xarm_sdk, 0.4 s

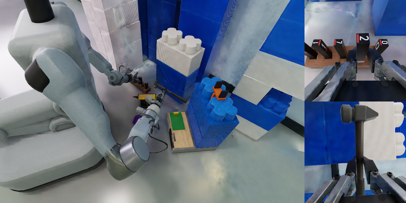R 474 -42 291, 73 68 0, 0 0 100, 14. L 393 277 116, 69 32 -64, 44 -90 2, 18. Camera 160 -642 1022, 21 58 -79, 94 -35 0
right.set_servo_cartesian([474.4, -42.0, 290.7, 89.9, 0.1, 133.2])
right.set_gripper_position(119)
left.set_servo_cartesian([392.8, 277.2, 116.4, 178.5, -50.0, 27.0])
left.set_gripper_position(150)

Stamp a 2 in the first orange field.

right.set_servo_cartesian([474.3, -41.9, 290.5, 89.8, 0.0, 133.2])
right.set_gripper_position(0)
left.set_servo_cartesian([394.1, 278.8, 113.4, 178.6, -49.9, 26.8])
left.set_gripper_position(0)
